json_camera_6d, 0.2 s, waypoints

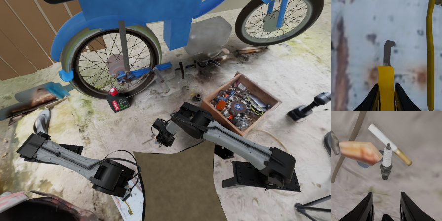R -21 212 983, -24 51 82, 87 50 -6, 31. L -225 439 852, 31 70 65, -72 61 -33, 18. Camera 1030, -3 -50 -87
{"right": {"position": [-0.021, 0.212, 0.983], "rotation": [0.438, -0.700, 0.565, 0.866, 0.496, -0.057], "gripper": 0.031}, "left": {"position": [-0.225, 0.439, 0.852], "rotation": [0.625, 0.364, -0.691, -0.719, 0.614, -0.327], "gripper": 0.018}}

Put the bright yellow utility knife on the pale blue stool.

{"right": {"position": [-0.022, 0.212, 0.984], "rotation": [0.439, -0.701, 0.562, 0.865, 0.500, -0.053], "gripper": 0.030}, "left": {"position": [-0.221, 0.444, 0.849], "rotation": [0.603, 0.363, -0.710, -0.737, 0.596, -0.321], "gripper": 0.016}}
